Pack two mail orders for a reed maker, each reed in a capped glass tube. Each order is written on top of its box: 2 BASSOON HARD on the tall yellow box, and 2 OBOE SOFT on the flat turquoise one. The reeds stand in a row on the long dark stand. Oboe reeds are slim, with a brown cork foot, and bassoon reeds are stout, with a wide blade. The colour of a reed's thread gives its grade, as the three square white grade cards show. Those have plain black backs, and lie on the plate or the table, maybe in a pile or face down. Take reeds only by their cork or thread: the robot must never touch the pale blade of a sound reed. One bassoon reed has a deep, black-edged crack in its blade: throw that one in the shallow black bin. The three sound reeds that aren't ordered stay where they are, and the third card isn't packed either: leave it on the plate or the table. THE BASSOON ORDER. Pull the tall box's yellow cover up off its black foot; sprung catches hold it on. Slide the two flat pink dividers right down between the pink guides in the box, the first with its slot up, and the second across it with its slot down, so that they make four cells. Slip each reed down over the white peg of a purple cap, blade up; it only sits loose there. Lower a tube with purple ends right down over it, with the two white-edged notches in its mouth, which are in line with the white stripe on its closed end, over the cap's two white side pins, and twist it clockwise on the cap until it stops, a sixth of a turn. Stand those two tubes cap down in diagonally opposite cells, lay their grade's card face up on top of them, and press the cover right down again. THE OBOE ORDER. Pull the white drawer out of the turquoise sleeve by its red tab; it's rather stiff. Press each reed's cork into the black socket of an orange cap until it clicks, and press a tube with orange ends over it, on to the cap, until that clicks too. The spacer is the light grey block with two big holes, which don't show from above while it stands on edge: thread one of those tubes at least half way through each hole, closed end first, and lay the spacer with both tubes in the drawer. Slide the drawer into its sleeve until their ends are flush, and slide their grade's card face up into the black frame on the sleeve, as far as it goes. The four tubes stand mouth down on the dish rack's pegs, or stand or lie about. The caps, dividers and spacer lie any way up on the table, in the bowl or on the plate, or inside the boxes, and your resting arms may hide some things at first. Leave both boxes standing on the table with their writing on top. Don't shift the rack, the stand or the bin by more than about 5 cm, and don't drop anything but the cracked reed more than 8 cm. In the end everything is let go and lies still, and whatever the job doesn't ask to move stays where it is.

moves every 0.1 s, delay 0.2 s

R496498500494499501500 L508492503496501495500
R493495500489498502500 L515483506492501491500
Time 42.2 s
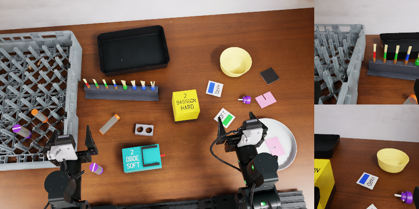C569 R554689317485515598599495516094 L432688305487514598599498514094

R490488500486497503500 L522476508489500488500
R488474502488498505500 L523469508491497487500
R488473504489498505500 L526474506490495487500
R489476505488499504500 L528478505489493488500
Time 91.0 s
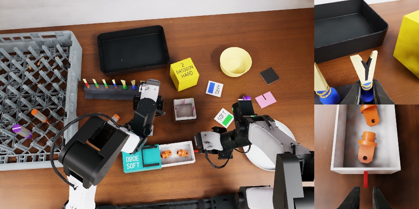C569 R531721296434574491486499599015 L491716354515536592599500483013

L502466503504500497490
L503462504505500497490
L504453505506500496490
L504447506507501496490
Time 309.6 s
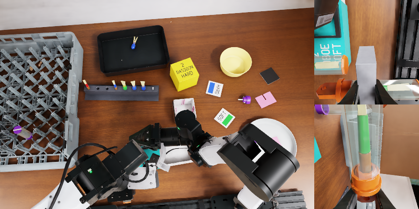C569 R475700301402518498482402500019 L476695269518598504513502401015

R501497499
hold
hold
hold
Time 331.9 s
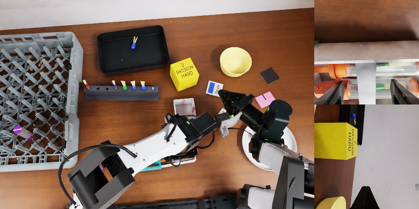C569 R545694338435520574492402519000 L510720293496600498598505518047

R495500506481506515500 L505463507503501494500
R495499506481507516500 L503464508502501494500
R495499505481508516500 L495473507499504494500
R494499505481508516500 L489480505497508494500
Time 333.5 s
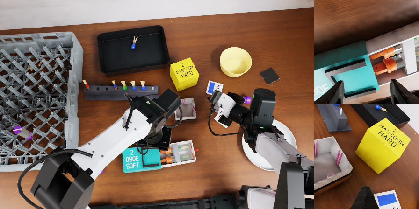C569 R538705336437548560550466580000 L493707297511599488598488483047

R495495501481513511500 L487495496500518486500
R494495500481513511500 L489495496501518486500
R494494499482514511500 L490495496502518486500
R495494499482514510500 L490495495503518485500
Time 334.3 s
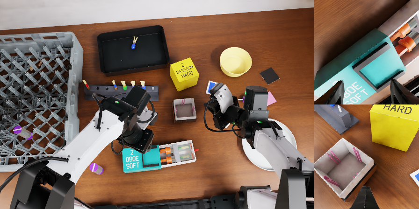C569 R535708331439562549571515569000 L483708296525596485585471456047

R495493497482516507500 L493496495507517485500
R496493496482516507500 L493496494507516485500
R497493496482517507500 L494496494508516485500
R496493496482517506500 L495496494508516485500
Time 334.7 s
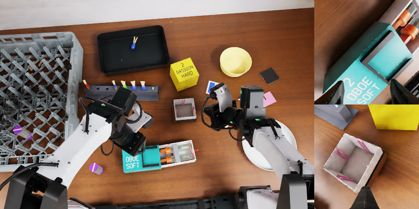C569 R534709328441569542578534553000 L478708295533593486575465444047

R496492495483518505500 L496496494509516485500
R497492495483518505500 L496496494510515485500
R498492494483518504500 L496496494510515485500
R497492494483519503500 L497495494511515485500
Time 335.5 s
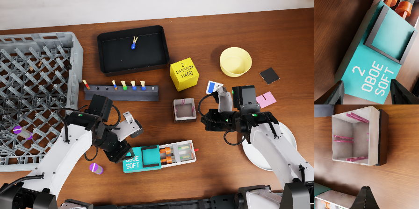C569 R532710318448581526585553505000 L472710293547588491552464423047

R499491491484520500500 L500495495515513486500
R500489492485520499500 L500494496516513485500
R500487491486521498500 L501493496517513485500
R501486491486521498500 L501492497518514485500
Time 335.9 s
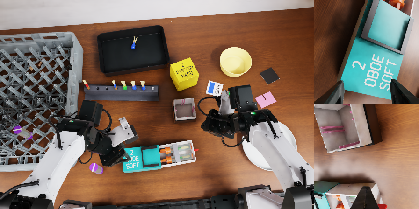C569 R532710313452586516583551478000 L470711291554584495541469414047

R501485490487521497500 L502490498520514485500
R502485490487522496500 L503490499521514485500
R502486489487522496500 L504491498521513486500
R503488489487522495500 L504493497521513487500
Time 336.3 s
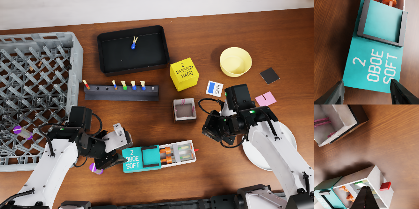C569 R533707307457590508578542454000 L468710291561579502529480406047

R503494489488521494500 L505497495517511489500
R503498490489520494500 L505501494513510491500
R502500493492517494500 L505501494510508493500
R502502496494513495500 L506501495507506494500
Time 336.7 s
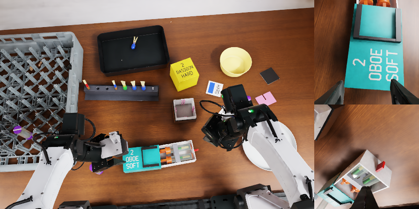C569 R533706301462593500569528434000 L468711290566574507519493402047

R501503497496510495500 L507501496506505494500
R501505496496508496500 L508501496504504494500
R501507495496507496500 L509502495503504494500
R502509494495507495500 L509503495502503495500
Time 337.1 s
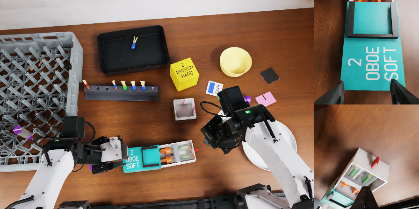C569 R533706300465594498563522425000 L468713289567574508515498401047

R502511492494506495500 L509503494501504495500
R503511493495505496500 L508501494500503495500
R504509494497503496500 L507500495500502495500
R504508493497502496500 L506499496501502495500
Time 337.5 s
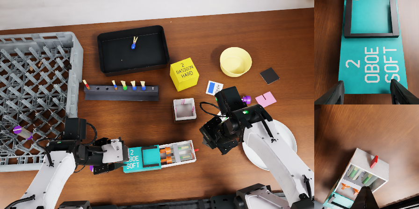C569 R532707300466594497559519421000 L469715289567574508513499401047

R504508493497501496500 L506498496500502495500
R503508494498501497500 L506498496500502495500
R503508494498501497500 L506498496500502495500
R503506495498501497500 L505498497501502495500
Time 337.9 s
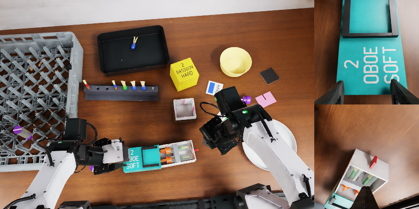C569 R533707299467594496558518420000 L469715289567573508513499401047

R502503497 L504498498501501496500
R501502499 L502498499
hold
hold
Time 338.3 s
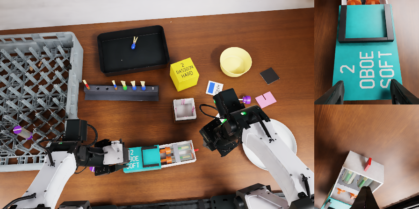C569 R533709298469595495558515420000 L470715288570571507511499401047

hold
hold
L500500500500500501540
L500500500500500501540
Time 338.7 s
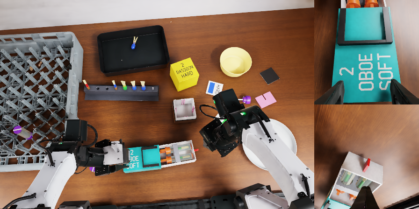C569 R534709298469595495558514420000 L470714288571570507511499401047

L499500501500500501524
L499500501500499501507
hold
hold
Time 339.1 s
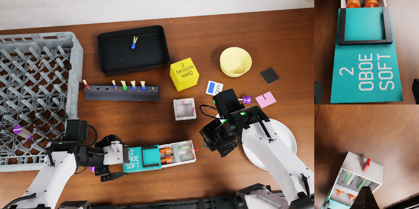C569 R534709298469595495558514420000 L470714288571570507511499401093

hold
hold
hold
hold
R499503500 L499500503501499504500
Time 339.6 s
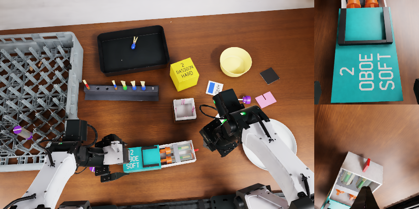C569 R534709298469595495558514420000 L470714288571570507511499401093

R498506500 L500500506501499507500
R497508501 L500499508502499510500
R497508502 L499498510502498511500
R498505501 L498496512503497509500
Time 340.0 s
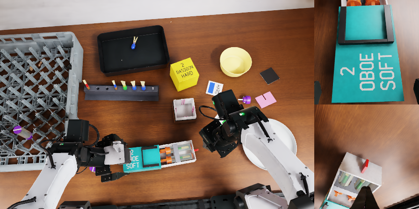C569 R533711297470595494558514420000 L471715287567574507511500401093

R498505501 L498497513503497509500
R497506502 L499498511502497510500
R497507502 L499499510501498511500
R497508501501500501500 L499498511502497511500
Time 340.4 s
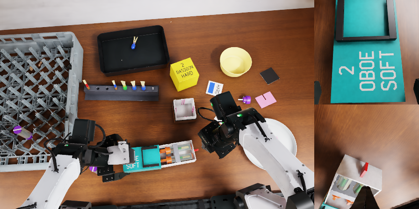C569 R533713297469595494558514420000 L471716288559580507511501401093

R498505501 L499497512502497508500
R498503501 L499499510502497505500
R498503502 L500500509501498503500
R497503502 L501502506
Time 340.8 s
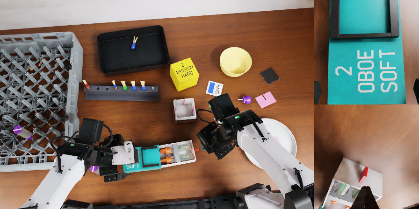C569 R532715297469595494559514420000 L471717288552585508513501401093

R497504502 L501504503499500502500
R497503502 L501507500
R498503502 L501509498497500502500
R498503502 L501510497497500502500
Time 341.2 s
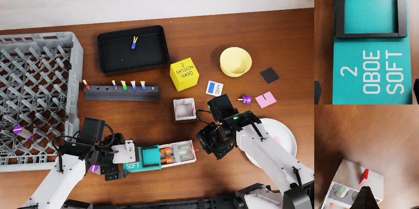C569 R532716297469595495559514420000 L471718289551586509513502401093

R497504502 L500512494496500502500
R497505501 L502512495496500502500
R497506501 L504512496497501501500
R497507501 L505511497
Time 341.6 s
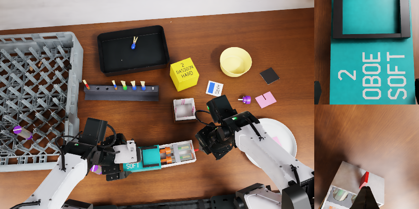C569 R531718297469595495559515420000 L472720289550586508513502401093

R497506502 L503510496
R498503502 L501508496
R498501502 L500506496
R498500502 L500505497
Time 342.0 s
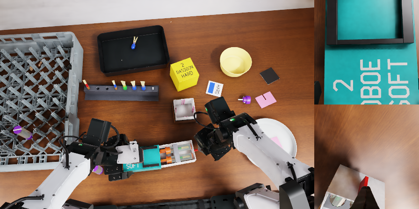C569 R531720297469595494559514420000 L473722289550586507512501401093

R499499502 L499505497
R499499502 L499505498
R499499503 L499504498
R499499503 L500502499
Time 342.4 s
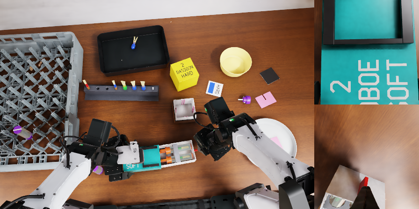C569 R531720297469595494559514420000 L473722288550587506512500401093

hold
hold
L500501500500500500460
L500500500500500500460
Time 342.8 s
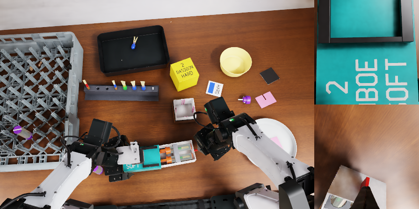C569 R530720297469595495558515420000 L473723288549587506512499401093

L500500500500500500460
L500500500500500500460
L500500500500500500460
hold
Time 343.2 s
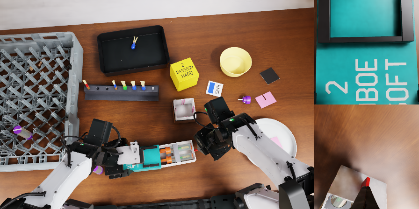C569 R530720297469595495558515420000 L473723288549587506512500401075

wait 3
R489499499
R477499497500499501500 L500500500
R469499495 L501500500
R467498496 L501499500
R465497496498502502500
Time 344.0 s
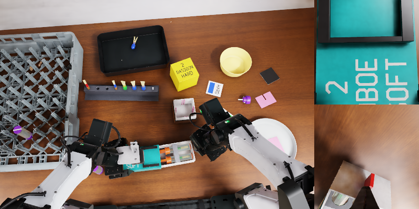C569 R525720296469595495560516422000 L473723288549587506512499401075

R455497494497501506500 L501499500500501499490
R445495490495499511500 L502499500
R436494487493497514500 L503499499
R428493484492495518500 L504499498500503498490
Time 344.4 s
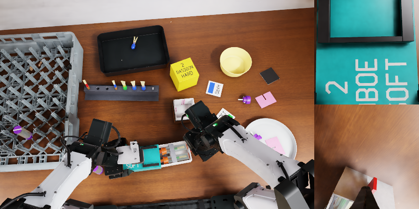C569 R524721298482598502558512419000 L473723288549587506514499401075

R500500500500500500505 L500500500500500500490
R500500500500500500505
R502500497499499502505 L501499499
R501500497499498501505
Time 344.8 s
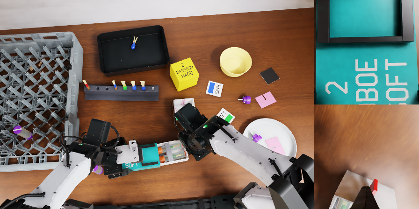C569 R522721299486599505556512418000 L472723289548587507516499401075

R501500497499498501505
R504500497499498501505 L504499498500503499490
R507500497 L506499496500505498490
R507500497 L506499496500505498490
R506500497 L506499497500505498490
R505499497 L505499497500504498490
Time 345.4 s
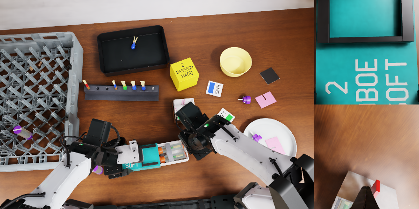C569 R522721299485599504556512418000 L472723288548587507515499401075

R504499497 L505499497500504498490
R504499496 L504499497500504498490
R504499496 L504499498500503498490
R504499497 L504499498500503498490
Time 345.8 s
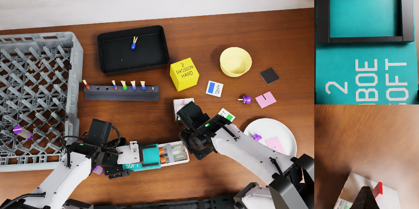C569 R523721299485599504557512419000 L473723288548587506514500401075

R502500498 L503499498500502498490
L503499498500502498490
L503499498500502498490
L503499498
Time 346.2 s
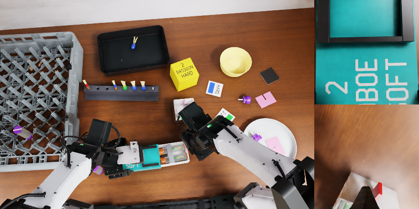C569 R523721299484599504558513419000 L473723288549587506513500401075

L503499498
L503499498
L503499498
L502499498
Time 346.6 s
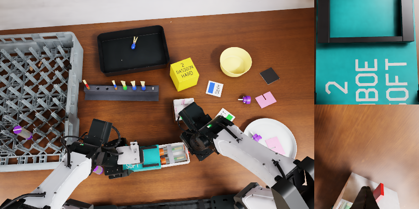C569 R523721299484599504558513419000 L473723288549587506512500401075

L502499498
L502499499
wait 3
R500497500
R500494499500499501500
R500491499
R499492500
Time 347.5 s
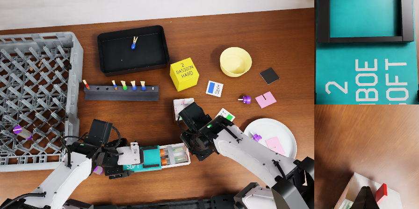C569 R523720298484599504558512419000 L473723288550587505511499401075

R499494499499499504500
R500496497498498506500
R501497494497497507500
R501500491496497507500
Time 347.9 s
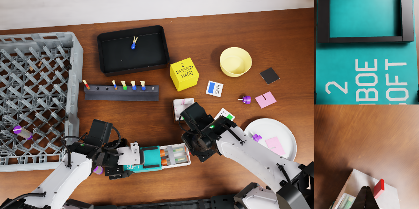C569 R524719298481598504557514419000 L473723287550586505511499401075

R501500491496497505500
R500500491496497506500
R501500491497497506500
R501500490496497507500
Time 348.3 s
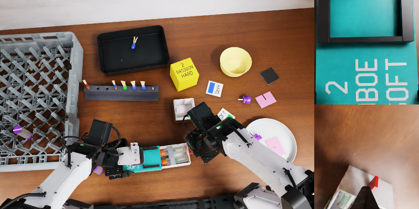C569 R525718296476597500558515420000 L473723287550586505511499401075

R501500490496496507500
R500500492497496506500
R497501493498497504500
R494503495499498503500
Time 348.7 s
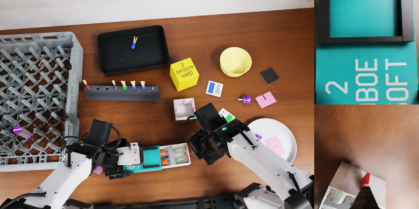C569 R526719293470595497558516420000 L473723287550586505511499401075

R495504497
R494503498
R491501499
R489501497
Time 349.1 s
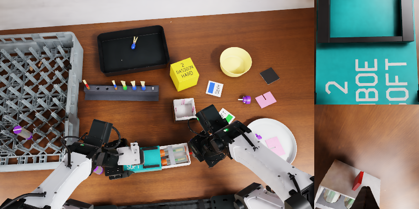C569 R526719292469595496559516421000 L473723287550586505511499401075

R489502496
R489502496
R489502496
R490502497
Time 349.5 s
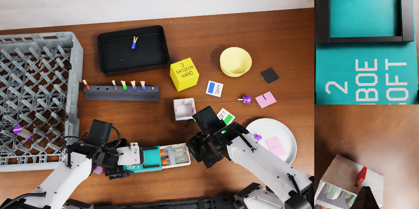C569 R524719291468595496560516421000 L473723287550587505511499401075

R488501497
R488502497
R488502497
R488502497
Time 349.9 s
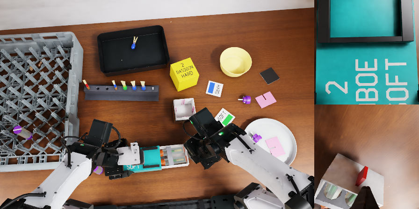C569 R522719291468595496559516421000 L473723287550587505511499401075

R487502497
R486502497
R486502498
R485502498
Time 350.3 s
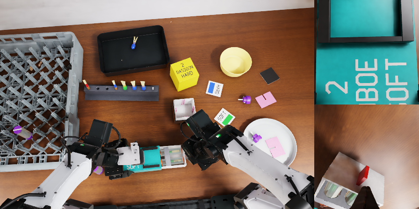C569 R520719290468595497559517421000 L473723287550587505511499401075

R500500500500500500500
R500500500
hold
hold
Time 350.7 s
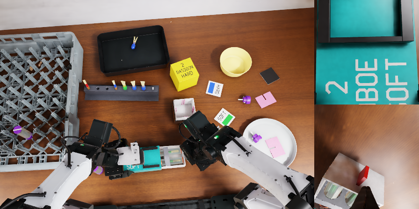C569 R520719290470595498559517421000 L473723287550587505511499401075

hold
R500501503499500500500
R502502507498501501500
R502503509498502500500
R500503509
R487500506499500502500 L500500500
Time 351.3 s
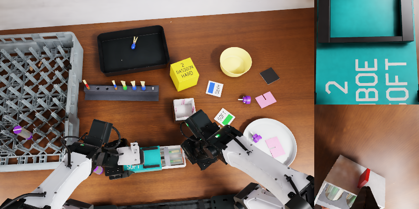C569 R521720291469595497557516420000 L474723287551586505511499401075

R477497505500499503500 L501499500500501500490
R470495505500500503500 L502499499
R466495503500500504500 L502499499500502499490
R461494501499500505500 L502499499
